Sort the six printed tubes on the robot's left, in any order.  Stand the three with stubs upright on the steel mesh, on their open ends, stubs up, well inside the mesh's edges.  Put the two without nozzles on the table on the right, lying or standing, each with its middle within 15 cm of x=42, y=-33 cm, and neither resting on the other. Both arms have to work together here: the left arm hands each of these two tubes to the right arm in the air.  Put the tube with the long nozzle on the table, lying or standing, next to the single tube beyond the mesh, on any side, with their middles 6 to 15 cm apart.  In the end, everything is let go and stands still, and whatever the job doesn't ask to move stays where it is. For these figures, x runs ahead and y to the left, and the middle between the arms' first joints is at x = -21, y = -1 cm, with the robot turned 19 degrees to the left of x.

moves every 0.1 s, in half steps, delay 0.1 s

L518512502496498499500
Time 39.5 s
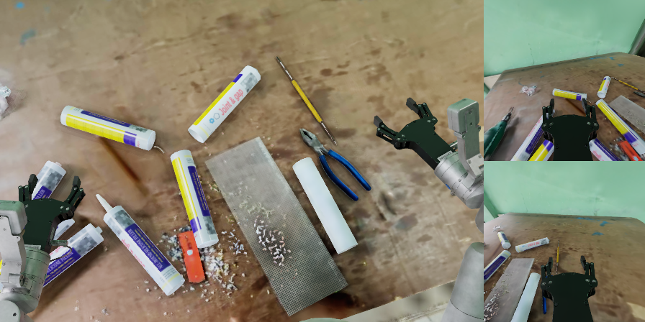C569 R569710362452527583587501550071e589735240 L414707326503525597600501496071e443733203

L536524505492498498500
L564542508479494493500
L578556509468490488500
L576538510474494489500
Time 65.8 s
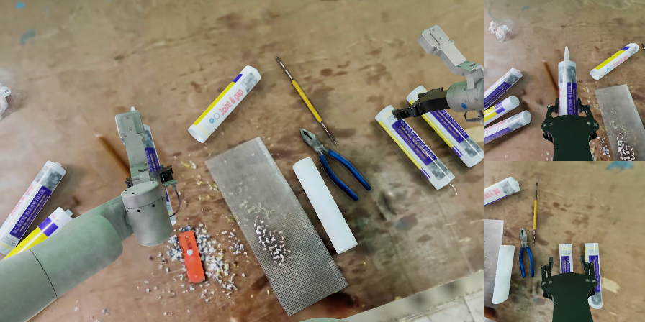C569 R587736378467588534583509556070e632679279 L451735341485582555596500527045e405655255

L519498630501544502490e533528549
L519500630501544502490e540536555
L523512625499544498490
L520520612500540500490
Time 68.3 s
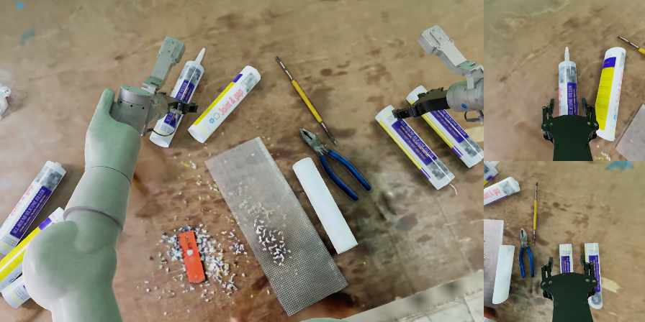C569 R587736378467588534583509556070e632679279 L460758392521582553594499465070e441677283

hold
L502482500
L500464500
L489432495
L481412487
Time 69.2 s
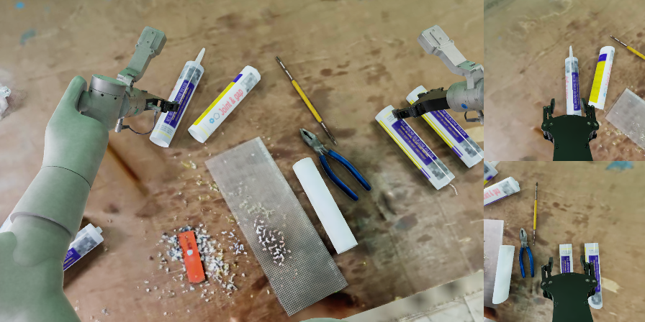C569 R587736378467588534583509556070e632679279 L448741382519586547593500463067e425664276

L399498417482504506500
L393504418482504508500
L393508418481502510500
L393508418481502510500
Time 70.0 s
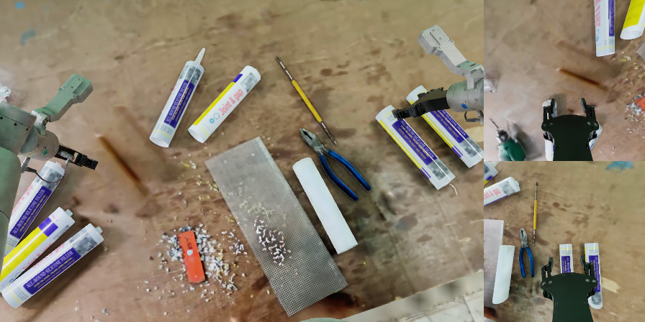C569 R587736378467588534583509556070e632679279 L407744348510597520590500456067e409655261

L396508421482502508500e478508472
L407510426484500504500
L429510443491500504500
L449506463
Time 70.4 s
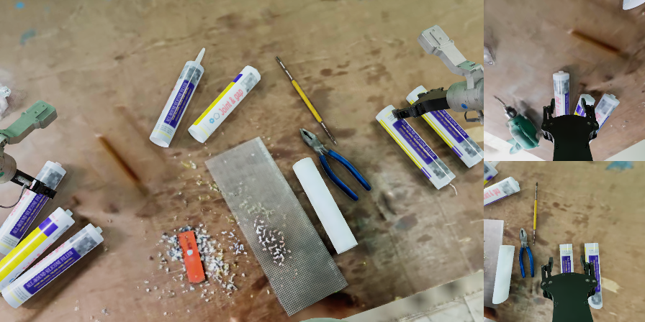C569 R587736378467588534583509556070e632679279 L389745334505599509589499454067e406655257

L475500484
L489498493
hold
hold
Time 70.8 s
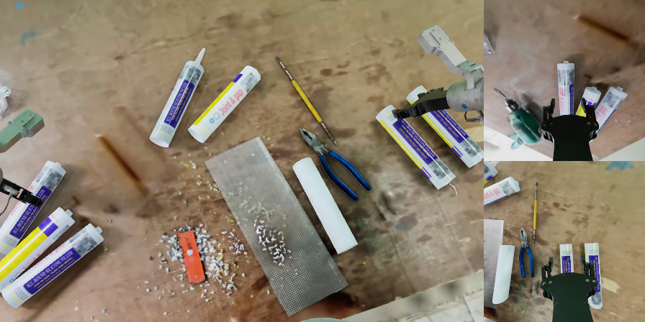C569 R587736378467588534583509556070e632679279 L383746330504600507589500455067e405656254

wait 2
L496516499
L494532499
L497546497
L500550500
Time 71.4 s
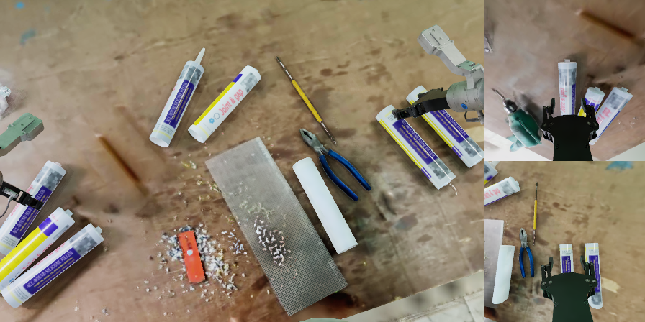C569 R587736378467588534583509556070e632679279 L382750329504600508589500455067e404657255

L502542500
L504534501e500528502
L503524503500500500490e498524500
L504520499500498498490
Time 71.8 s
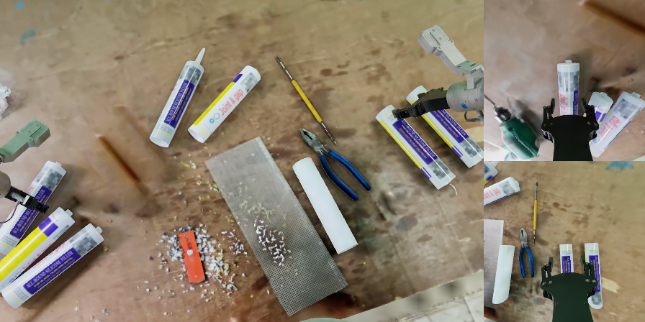C569 R587736378467588534583509556070e632679279 L382757329504600507589500454065e405662256

L499510498500498500481
L498504500500500500481
L500500500500500500481
L500500500500500500481
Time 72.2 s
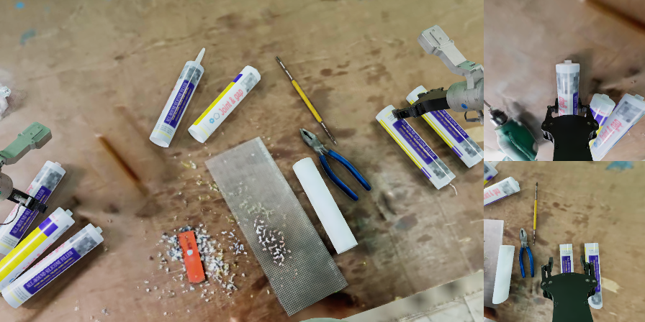C569 R587736378467588534583509556070e632679279 L382759329504600508589500455046e405664256

L502500500500500500481
L502500500500500500490
L502480500500500500490
L500458500500500498490
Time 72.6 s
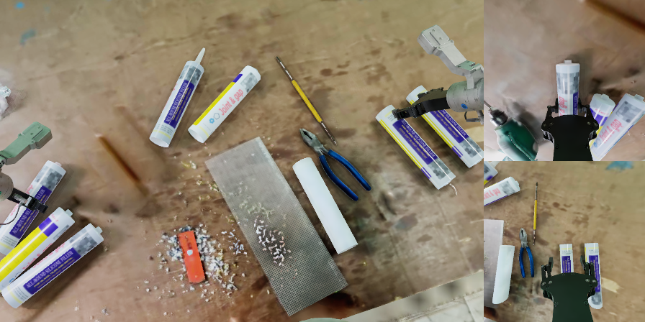C569 R587736378467588534583509556070e632679279 L382759329504600507589500454045e404663255

L503414503505502495490
L508384502508502494490
L528374505521508481490
L548382506530514468490
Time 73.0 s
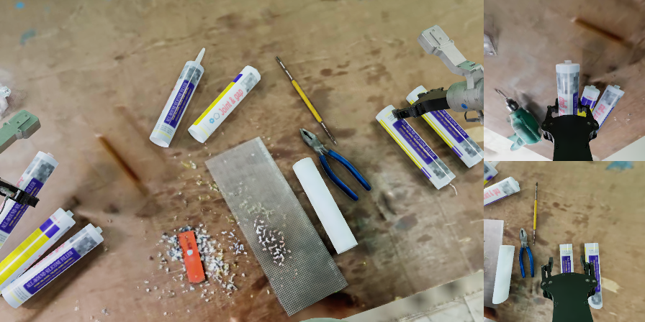C569 R587736378467588534583509556070e632679279 L383745329507599509588498453045e403656251

L571404503536514464490
L594418505536516464490
L611446501536518464490
L617466502536516464490
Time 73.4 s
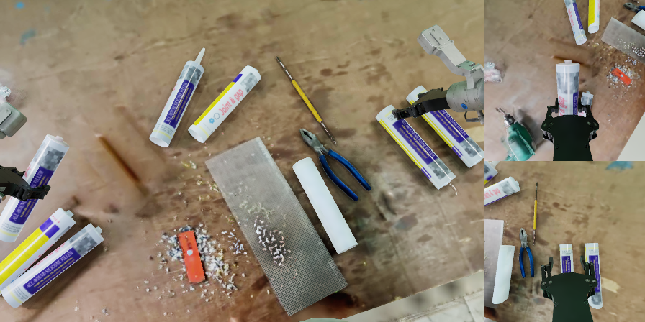C569 R587736378467588534583509556070e632679279 L400723330535588532580489441045e396654234

L622488497534516463490e485548443
L623500495533516465490e490548456
L625508494532518463490
L623510493532518463490
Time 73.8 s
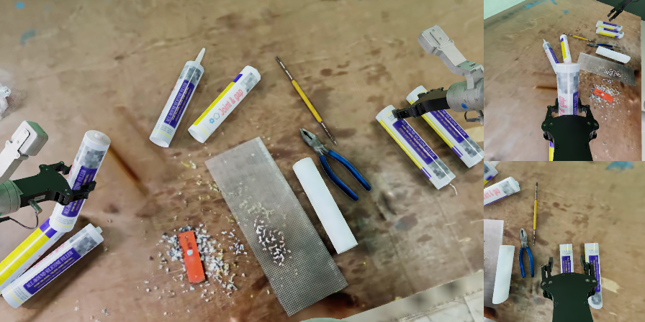C569 R587736378467588534583509556070e632679279 L425720331560565546569487429045e393661224

L623510495531516464490
L623510493529516464490
L625508496530518462490
L626512498529518464490e511560546
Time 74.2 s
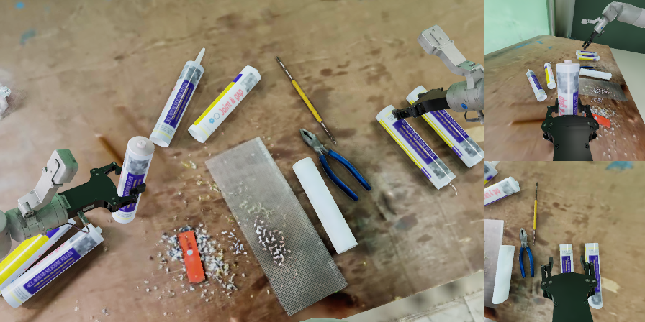C569 R587736378467588534583509556070e632679279 L447720331577538551558489419045e393666224

L625512502531518464490e519574558
L624510506532518463490
L628508515524514469490
L634506525518510478490
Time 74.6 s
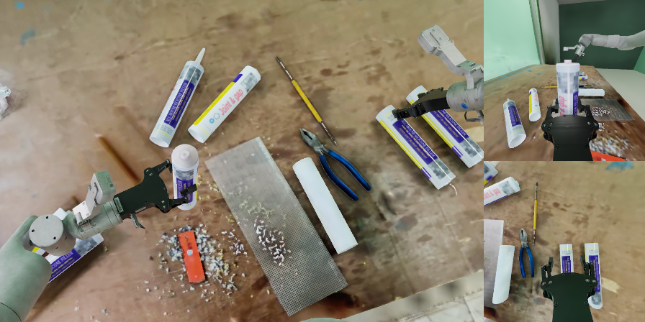C569 R587736378467588534583509556070e632679279 L475720332590501544544498410045e398680237

L627504536509506488490
L621510542e551552560
L588524536e547548544
L560536525
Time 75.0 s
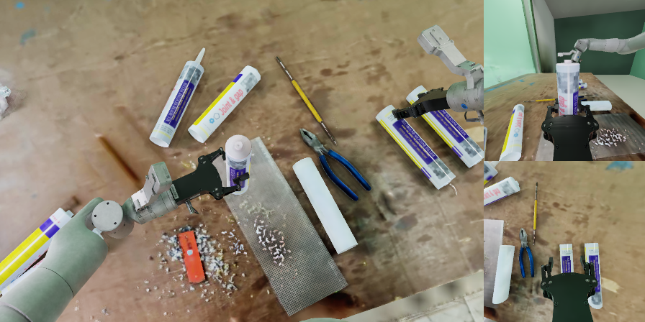C569 R587736378467588534583509556070e632679279 L497722338591493541541500409045e406689250

L526542513
L513536505
L503528503
L504520499
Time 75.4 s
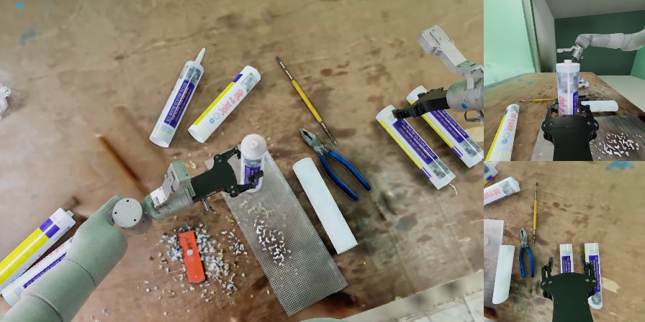C569 R587736378467588534583509556070e632679279 L504729342591492541541500409045e412696255

L502512499
L502506500
hold
hold
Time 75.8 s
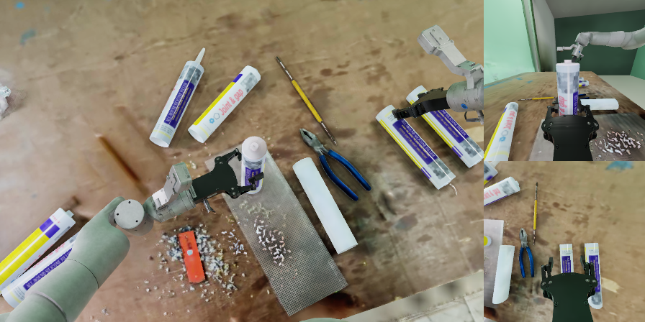C569 R587736378467588534583509556070e632679279 L505731342591492541541500409045e413697255

hold
L500500498500500500527
L499500498500500500527
L498498500500500500520
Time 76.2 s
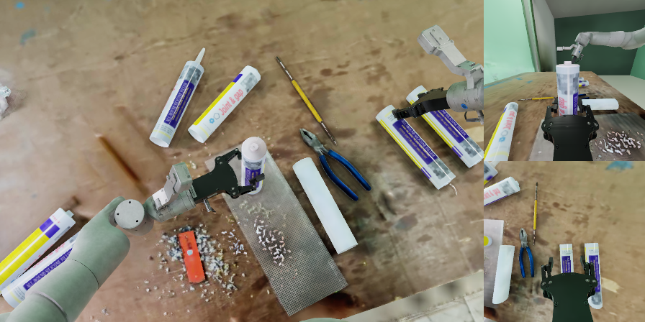C569 R587736378467588534583509556070e632679279 L505731342591492541541500409058e413697255

L498500500500500500505
hold
hold
L480500491
L461498482
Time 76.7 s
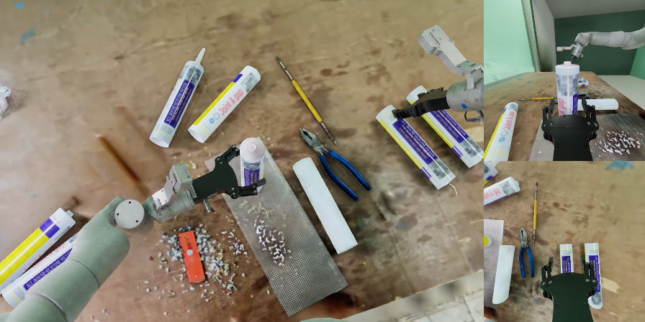C569 R587736378467588534583509556070e632679279 L504731341591492540540500409070e413696254

L419500470497498503500
L391502459497498505500
L374508461485492521490
L380510462474488537490e436432408
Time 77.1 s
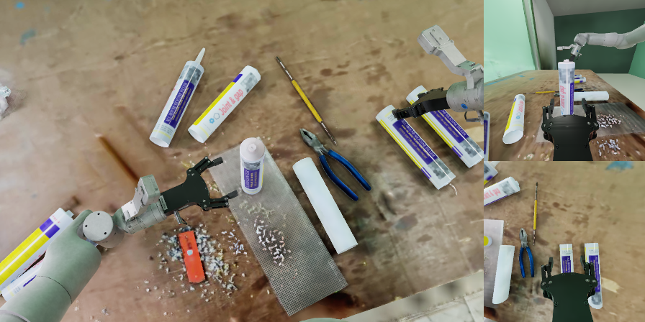C569 R587736378467588534583509556070e632679279 L488732334591497541541498409069e405692245

L379504464471488542487e445428404
L381502466471488542493
L382504469471488542500
L382504469471488542500
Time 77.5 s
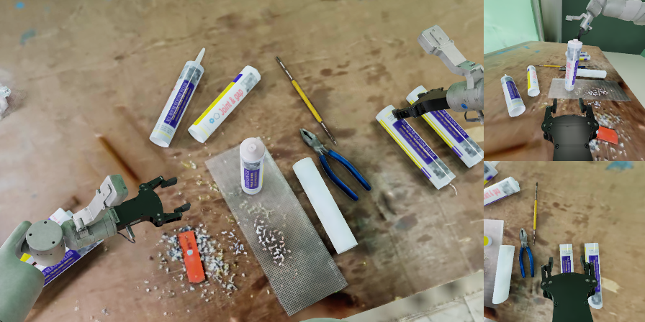C569 R587736378467588534583509556070e632679279 L463736326583534545550492414056e395678229

L382506469471490544500
L383506471472490545500
L383506473473488543500
L383506471471488542500
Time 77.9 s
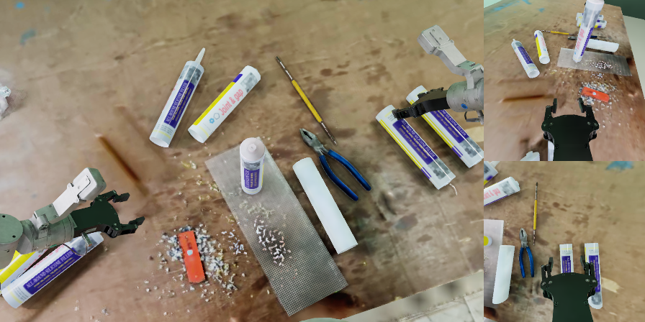C569 R587736378467588534583509556070e632679279 L439739319563567538559491419056e393670220

L383506473471488542500e499494494
L383506473471488542500e501498504
L385510472471488542500
L387508472471488542500
